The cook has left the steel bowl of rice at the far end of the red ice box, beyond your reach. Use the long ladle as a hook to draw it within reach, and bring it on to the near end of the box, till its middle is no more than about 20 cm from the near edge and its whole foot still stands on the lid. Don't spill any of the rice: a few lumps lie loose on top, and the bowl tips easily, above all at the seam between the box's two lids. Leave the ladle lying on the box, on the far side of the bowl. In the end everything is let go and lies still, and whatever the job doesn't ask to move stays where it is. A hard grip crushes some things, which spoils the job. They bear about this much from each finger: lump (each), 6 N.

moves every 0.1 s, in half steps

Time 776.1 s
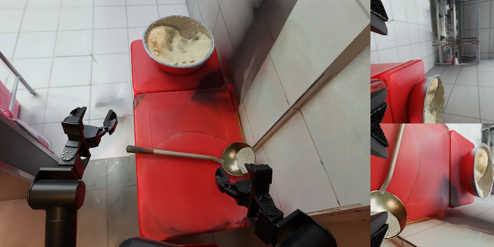C562 R555690314486558580599500517083e583678197 L437685365508525596600500491082e433683221

L516500505500504500500e500500504
L564498518502518498500e500498518
L629496530504538496500e497494538
L684494532503554494500e495490557
L723496520504566496500e496484571
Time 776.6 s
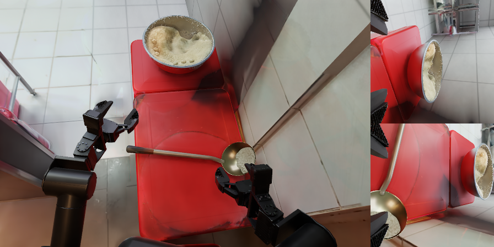C562 R555690314486558580599500517083e583678197 L466685370538523590592497462082e433682229

L743502496504576500500e495478581
L740514466502582504500e494470585
L717530438499584510500e492464589
L679548417497584514500e492458589
L630564406494578519500e491452583
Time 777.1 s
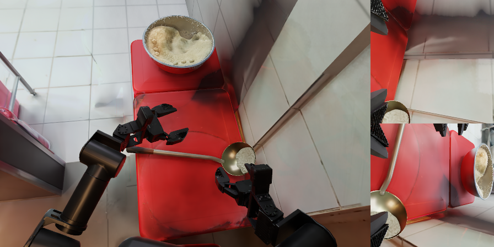C562 R555690314486558580599500517083e583678197 L520693355587527540542499409082e431674250

L576578407492570525500e491450575
L530576415492562527500e492450567
L494570430492552527500e493454557
L471560448492540523500e492460545
L467544467494528519500e493468533
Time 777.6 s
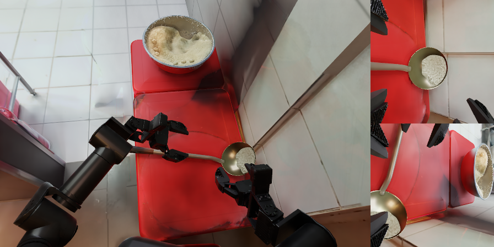C562 R555690314486558580599500517083e583678197 L524710336588547494496495400082e429663264

L474526482497516512500e496480518
L489508493499506506500e499492506
L498504498
hold
hold
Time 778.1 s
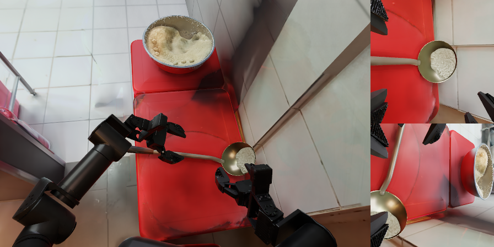C562 R555690314486558580599500517083e583678197 L522712335586551490492494401082e429661266

hold
hold
L500506500502500498478
L500514500502500498478
L500536496502500500460
L502552496504500500469
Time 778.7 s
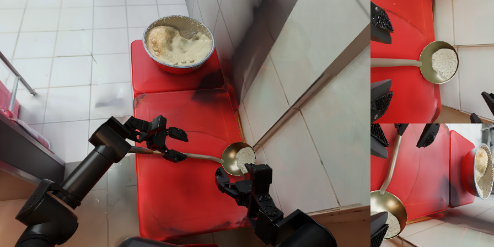C562 R555690314486558580599500517083e583678197 L522716335586550491491496400052e431662266

L501558494504498502481
L501552494502498502493
L501540494
L500530496
L500524496502500500500
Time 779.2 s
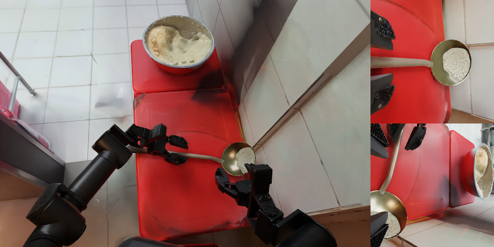C562 R555690314486558580599500517083e583678197 L522726334586550492492498400040e435663265

L502522498e507492509
L502522496e507492509
L498520498
L500514500
L502512498
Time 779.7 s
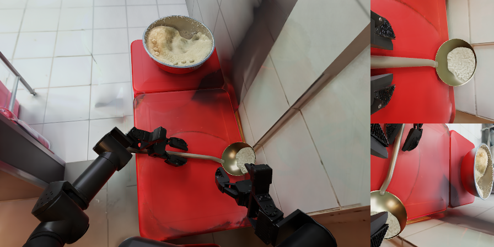C562 R555690314486558580599500517083e583678197 L522730334586550493492499400040e438662267

L500512498
L500510498500500500460
L500506500500500500460
L500502500500500500469
L500500500500500500480
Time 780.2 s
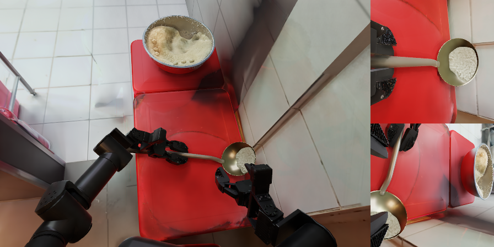C562 R555690314486558580599500517083e583678197 L522732334586550493492499400020e439662267

L500500500500500500480
L500500500500500500480
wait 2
L498494500
L494488501500496500490
L486474503500492500490
L482460504500490498490
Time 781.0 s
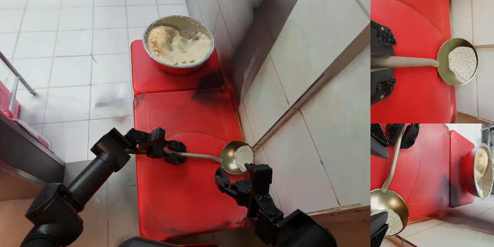C562 R555690314486558580599500517083e583678197 L519730334586552496496498400020e432663264

L481446512499484494490
L480442518497478492490
L480444524495472490490
L482446528495470490490
L487452529493470489490
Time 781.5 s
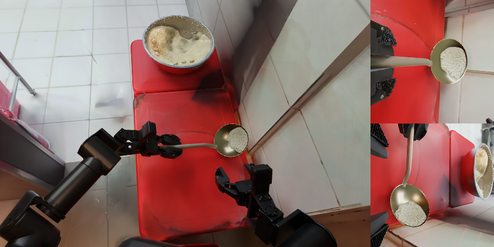C562 R555690314486558580599500517083e583678197 L514718339587547514519494402020e420665257

L487454533491468487490
L487456535491466487490
L487456537493466487490
L487456535493466487490
L487456535491466487490e490508483
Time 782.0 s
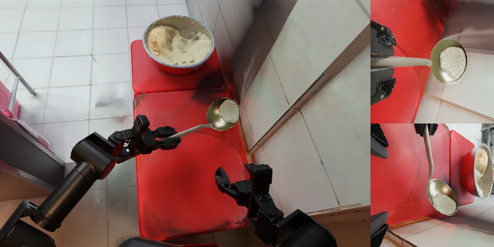C562 R555690314486558580599500517083e583678197 L510710348583542537547482414020e417668251

L487454537491468485490e497508486
L489452539490468483490
L492450545490468481490
L496448547490470481490
L495446551490472479490
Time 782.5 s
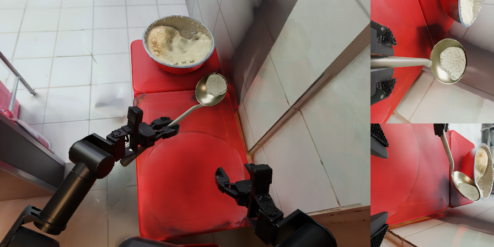C562 R555690314486558580599500517083e583678197 L507701359575536556566467433020e420671249

L497444553490472477490
L495444555490470477490
L493446555490470477490
L495446553490472477490
L493448553490472477490e528498516
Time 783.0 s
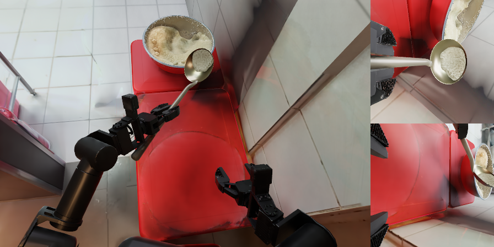C562 R555690314486558580599500517083e583678197 L505691372564531570573448456020e430673250

L495446555490472475490e524494520
L495446557490472477490
L501450554490472477490
L499454556492472475490
L501464556494472474490e530488523
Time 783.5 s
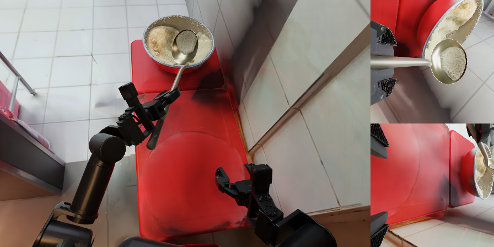C562 R555690314486558580599500517083e583678197 L504683385550528582569430482020e440672254

L503472554494472474490e522484526
L505482532497484486490
L510486525497490488490
L507486532497486484490
L505482534497484484490e512484521
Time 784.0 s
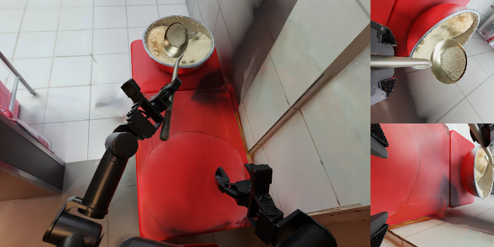C562 R555690314486558580599500517083e583678197 L505681393540527588561421497020e446670258

L502482524499490490490e494484521
L504486520501494494490
L504488518501492492490
L506486518499492492490
L502484520499492492490e494484521
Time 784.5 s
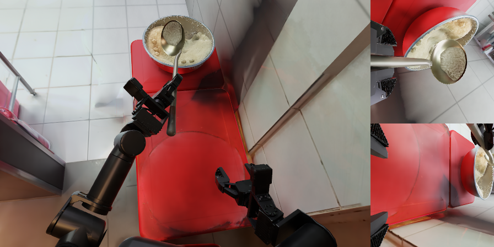C562 R555690314486558580599500517083e583678197 L505681397535527590555417504020e447668261

L497482516501494494490e480482520
L501486512502498498490
L505488512502496496490
L503488510502496496490
L503486506e493492509
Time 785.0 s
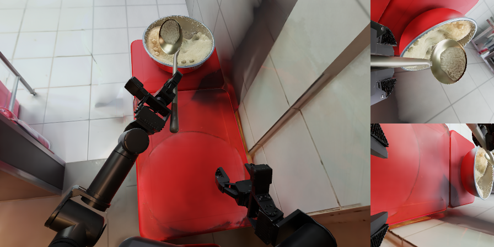C562 R555690314486558580599500517083e583678197 L506681399532527591553415506020e446665264

L498486504e489494507
L498486504
L502488504
L502486504
L500488502
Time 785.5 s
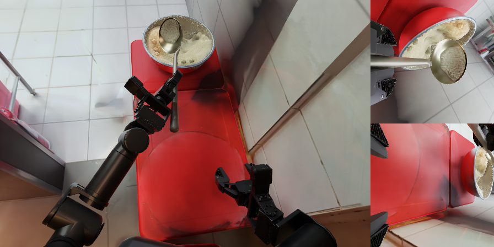C562 R555690314486558580599500517083e583678197 L506680400532526591553415506020e445665264

L498492502
L498496502
hold
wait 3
L498508498
L498516498500502500490
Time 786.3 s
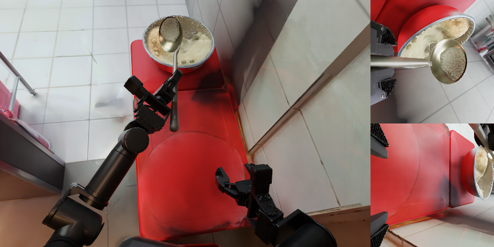C562 R555690314486558580599500517083e583678197 L505679400533525591552415505020e445665265

L496538496
L495556492498504500490e480498502
L497568490e480498502
L499570490
L503558488
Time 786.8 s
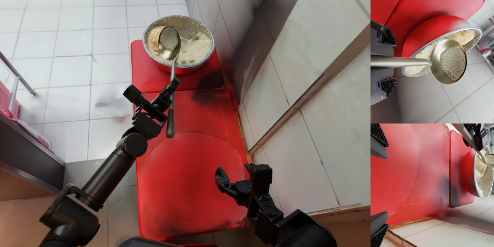C562 R555690314486558580599500517083e583678197 L504692399534525591552415504020e443665264

L505552486
L507538483
L506528479e486502495
L504520478e478502496
L506522475
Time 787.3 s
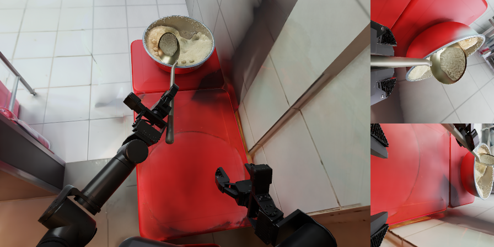C562 R555690314486558580599500517083e583678197 L503697396534524591552414503020e441666263

L505524471
L505526469
L505526463
L504526457
L504528451e466512477
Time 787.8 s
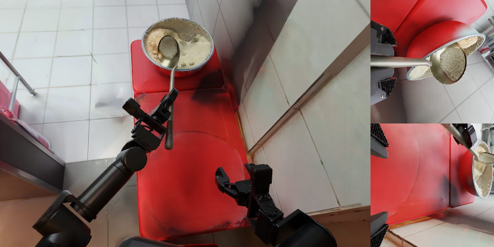C562 R555690314486558580599500517083e583678197 L503697390534523591551414503020e437669259

L503528447496504500490e464512477
L505530443494504503490
L507530441494502503490
L507532441494502503490
L507534439494504503490
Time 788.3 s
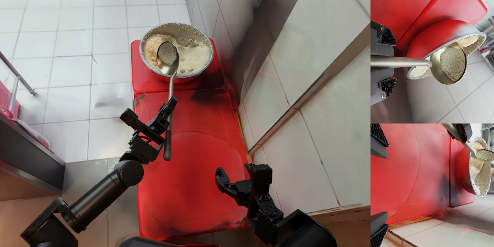C562 R555690314486558580599500517083e583678197 L502697380534522591551414502020e430672253

L505534439494502503490
L505534439494502503490
L507536439492502503490
L507536439492502503490
L506536437494502503490
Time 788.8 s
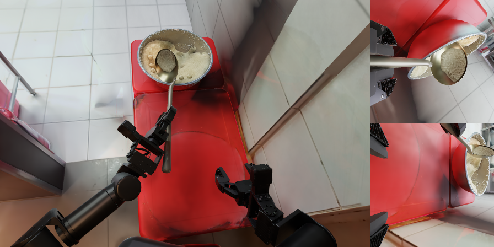C562 R555690314486558580599500517083e583678197 L501698369534522591551414501020e425674245

L504536437494504503490
L507536441492504501490
L505534445492502501490
L507534447492502503490
L508534451492502503490
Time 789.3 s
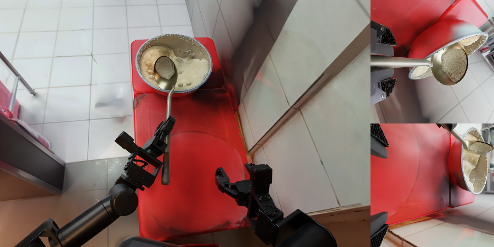C562 R555690314486558580599500517083e583678197 L501698360534522591551414501020e421676239

L508532453492502503490
L506532453492502503490
L508532453492502503490
L508532453492502503490
L508532453494502503490
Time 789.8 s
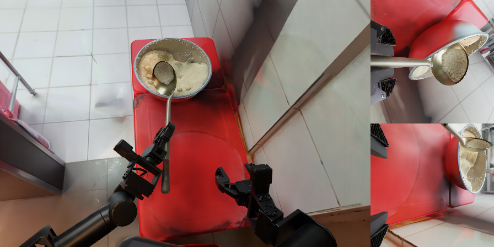C562 R555690314486558580599500517083e583678197 L500699353534522591551414502020e418676235

L508532453494504503490
L508530453492504503490
L508530453492502503490
L507530449492502501490
L507530443492502501490
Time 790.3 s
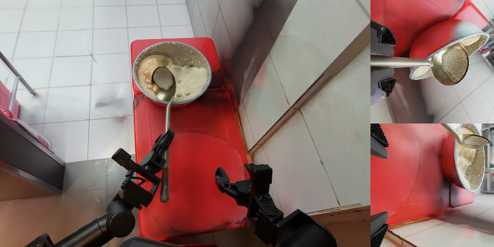C562 R555690314486558580599500517083e583678197 L500699345534522591551414502020e416677230

L507530439492502503490
L506530437492504503490
L506530435494504503490
L506530435494502503490
L508528435492502501490
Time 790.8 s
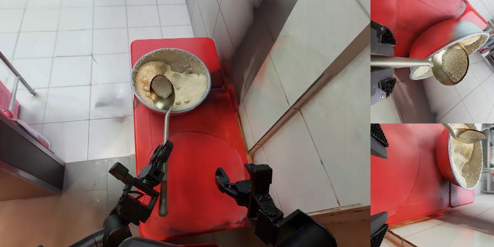C562 R555690314486558580599500517083e583678197 L499699334534522591552414501020e413676223

L508528435492502501490
L507524441492504503490
L507520445492504503490
L507502463492502501490
L508488477494502501490
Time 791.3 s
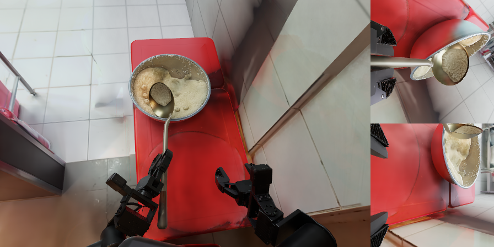C562 R555690314486558580599500517083e583678197 L498698326534524591552415503020e409675219

L498460498
L489434513
L466412525
L444406527
L434420522
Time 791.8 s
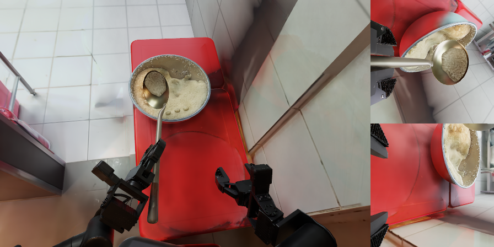C562 R555690314486558580599500517083e583678197 L491681330535526590552415504020e400669223

L435434516
L453458508
L468470505
L488486501
L496494500
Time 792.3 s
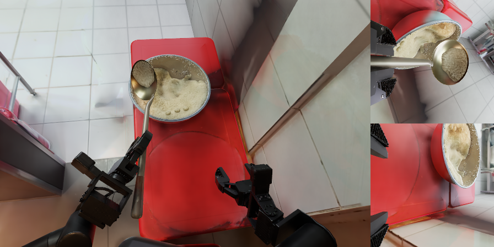C562 R555690314486558580599500517083e583678197 L482673332535525590552415504020e392661223

hold
hold
R500500504e500500502
R499498512502500502500e499502506
R496496526505500506500e497504512
R491494539507498509500e494508521
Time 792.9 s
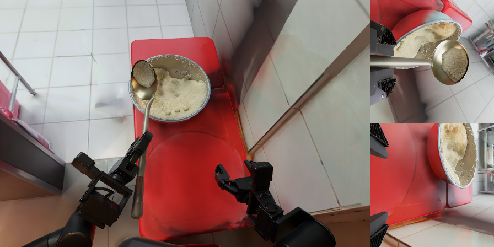C562 R555689318485556581599502517083e582678199 L482673331535525590552415504020e392661223

R493492553509496511500e493510529
R490488563509496513500e491512539
R487484574511494513500e490512547
R483478580515492511500e486512549
R480476584517490511500e487512551
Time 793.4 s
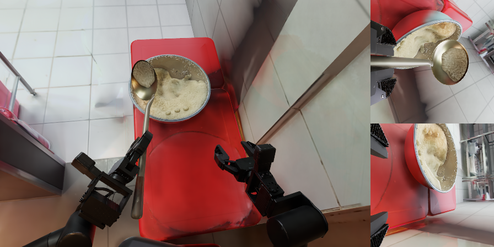C562 R552685336475545586597510523083e580681209 L482673331535525590552415503020e392661223

R474472587517486511500e485510558
R470470589519484506500e484508564
R464466588520480504500e484504566
R453468581520474500500e482502570
R449468577520472494500e482498572
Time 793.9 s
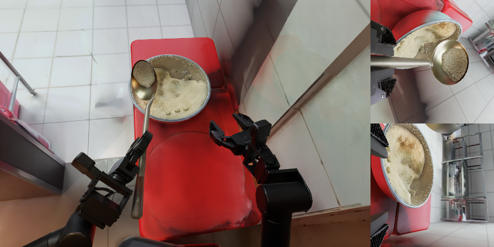C562 R544676357458529586590506542083e576682225 L482673331535525590552415503020e392661223

R438472570517470490500e481494576
R431476560517466486500e481490576
R424484549514462483500e481486576
R421494539512460477500e481482576
R420502529508458473500e481478574
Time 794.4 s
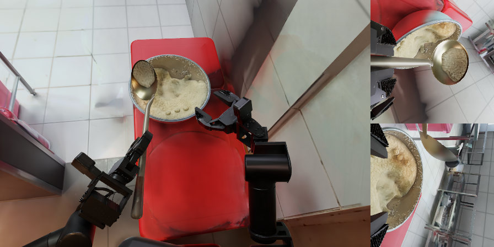C562 R526672370436527572571485569083e571679243 L482673331535525590552415503020e392661223

R423512517505456469500e482474572
R430520508503456466500e482470568
R440532499499458462500e482468564
R451536492496460460500e482466562
R463540485492460459500e483466556
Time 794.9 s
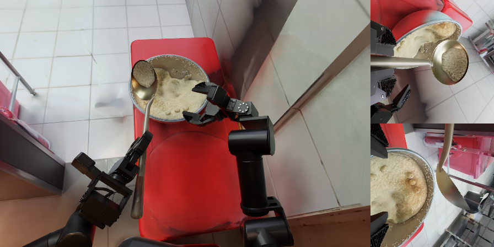C562 R512680369427552544531468590083e567671259 L482673331535525590552415503020e392661223

R476542482490462459500e485464552
R490540481490466461500e486466545
R502538480489472463500e488468539
R510532479489476465500e489470535
R516524480489478467500e491472531
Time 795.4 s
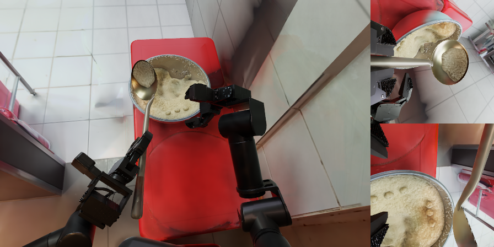C562 R513690364442579519495473596083e564664270 L482673331535525590552415503020e392661223

R518520482489482471500e490474527
R517514486490486477500e492480521
R513510489493490485500e493486515
R508504495497494490500e497492508
Re498498502
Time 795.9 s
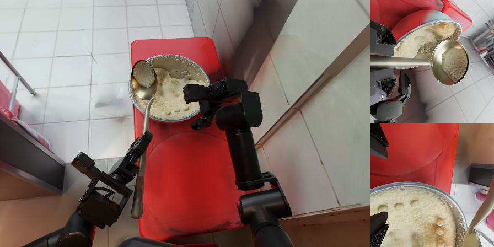C562 R516693361454588509482481596083e563660274 L482673331535525590552415503020e392661223

hold
hold
hold
hold
R494508501500500500460
R492514501500500500460
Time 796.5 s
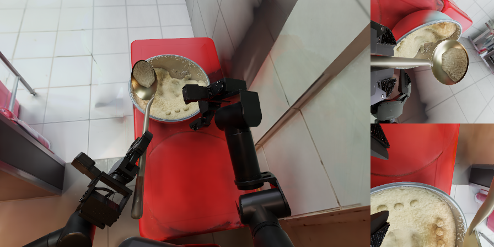C562 R516694361454588509482481596074e562659274 L482673331535525590552415503020e392661223

R482532502500500500460
R476548502500500500465e516498501
R474554500498500500482e520494502
R488548503498500496492
R484536501
